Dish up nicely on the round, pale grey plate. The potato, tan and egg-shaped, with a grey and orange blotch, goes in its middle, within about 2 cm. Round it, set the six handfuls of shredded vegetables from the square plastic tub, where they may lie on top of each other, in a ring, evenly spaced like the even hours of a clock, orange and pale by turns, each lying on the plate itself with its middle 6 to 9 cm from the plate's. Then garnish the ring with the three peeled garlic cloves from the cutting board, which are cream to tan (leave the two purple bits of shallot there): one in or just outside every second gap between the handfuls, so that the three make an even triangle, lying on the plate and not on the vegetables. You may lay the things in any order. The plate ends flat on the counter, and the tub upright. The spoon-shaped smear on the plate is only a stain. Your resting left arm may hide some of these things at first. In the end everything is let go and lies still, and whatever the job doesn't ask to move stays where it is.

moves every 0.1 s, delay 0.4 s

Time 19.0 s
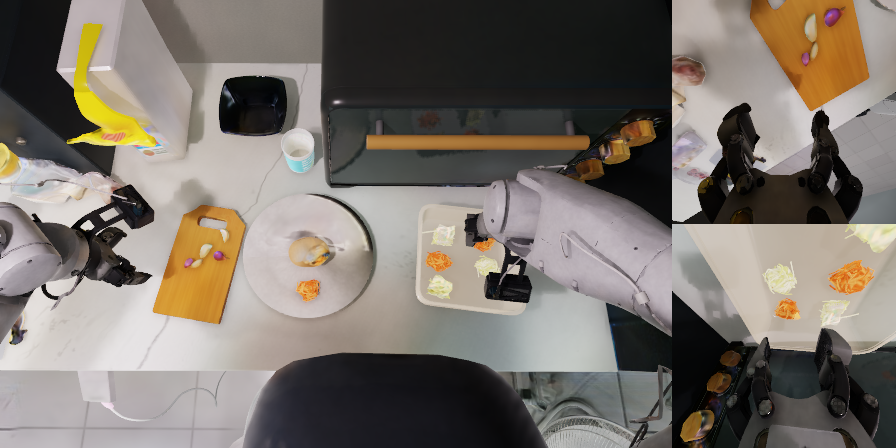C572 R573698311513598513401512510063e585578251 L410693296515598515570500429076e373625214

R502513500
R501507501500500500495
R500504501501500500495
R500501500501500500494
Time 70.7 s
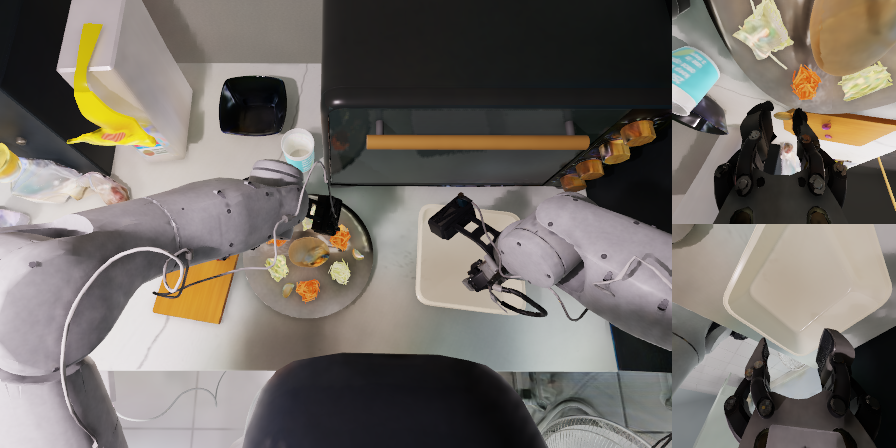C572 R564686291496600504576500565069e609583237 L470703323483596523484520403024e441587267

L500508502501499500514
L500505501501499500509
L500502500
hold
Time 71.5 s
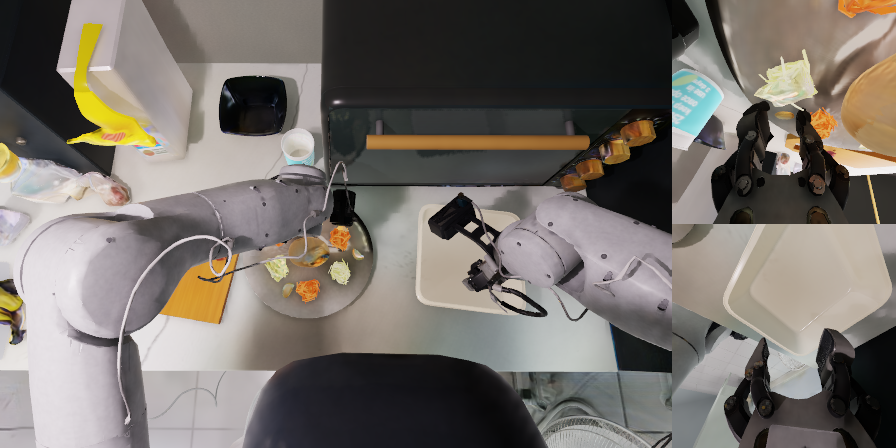C572 R564686291496600504576500565069e609583237 L475714327481595525491523403034e445597273

L474463485495499495508
L460461477493498492508
L446466474492497491524e426480471
L444472473491497490520e423491467
L443477472490497489511
L443478473491497490500
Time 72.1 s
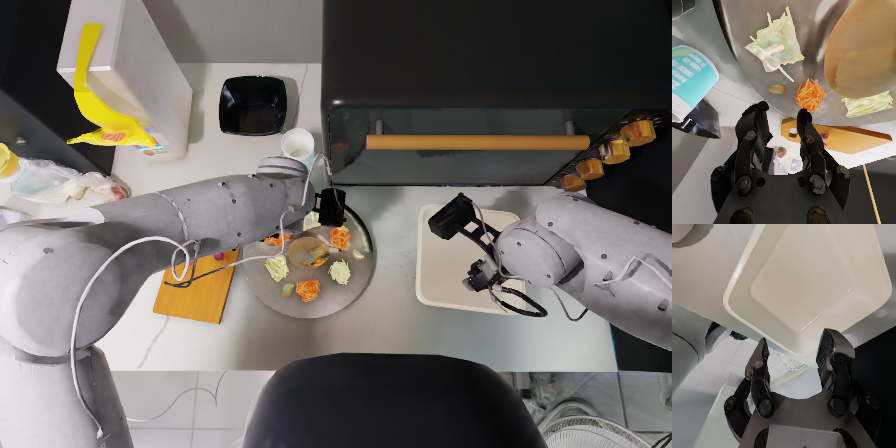C572 R564686291496600504576500565069e609583237 L468704322486597519492518402038e436590268

L454483478493497492500
L465486484494498493500e461511471
L483492492497499496500e478509485
L495497500
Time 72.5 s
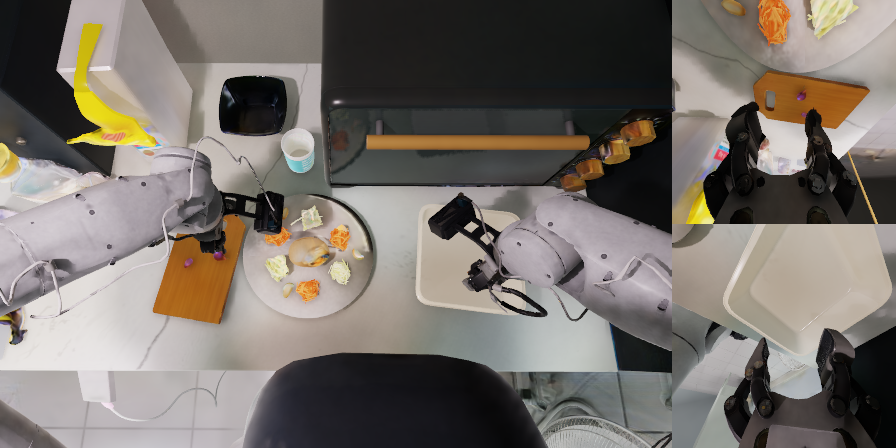C572 R564686291496600504576500565069e609583237 L446693309499600506497506400059e409586254

hold
hold
hold
hold
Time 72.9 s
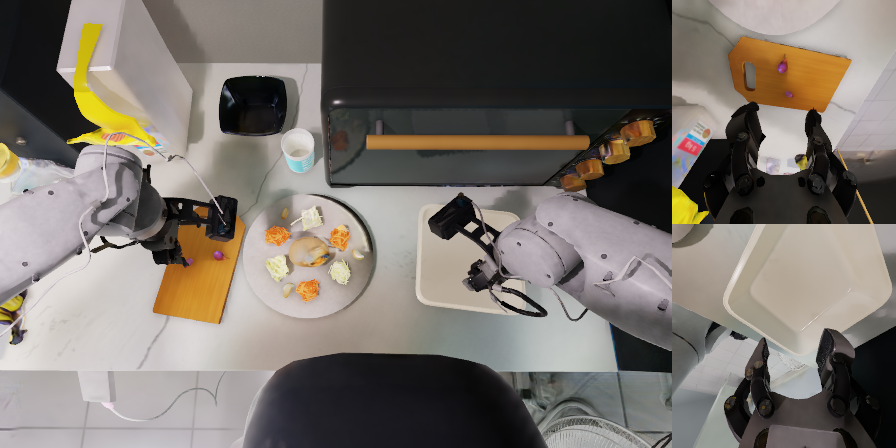C572 R564686291496600504576500565069e609583237 L434689303507600499500499400059e396588243

hold
hold
hold
hold
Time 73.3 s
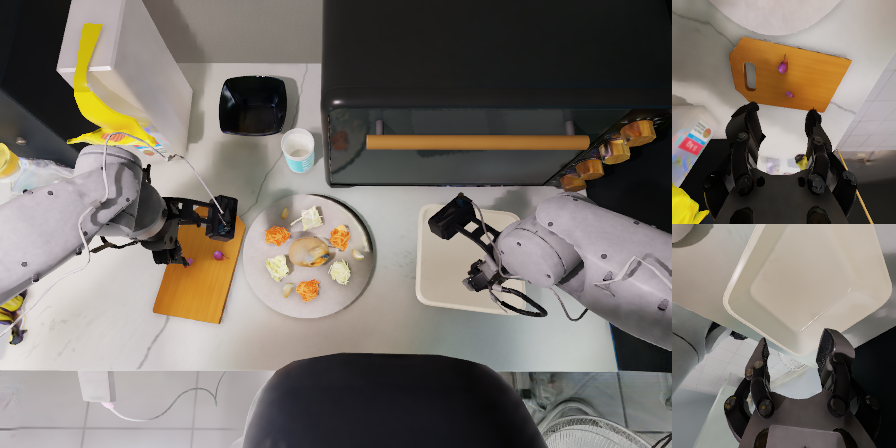C572 R564686291496600504576500565069e609583237 L434689303507600499500499400059e396588243

hold
hold
hold
hold
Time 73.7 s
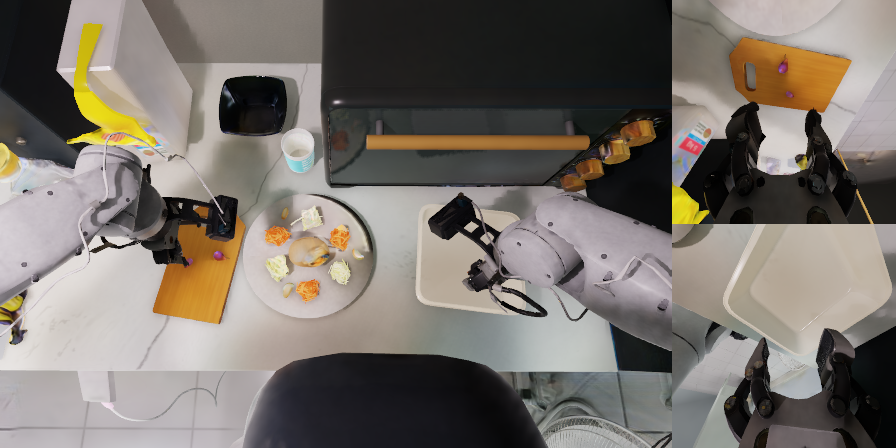C572 R564686291496600504576500565069e609583237 L434689303507600499500499400059e396588243

hold
hold
hold
hold
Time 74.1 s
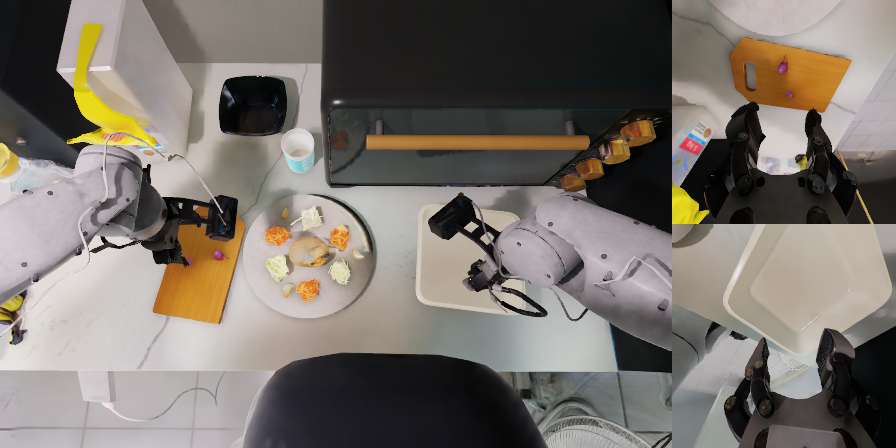C572 R564686291496600504576500565069e609583237 L434689303507600500500500400059e396588243

done
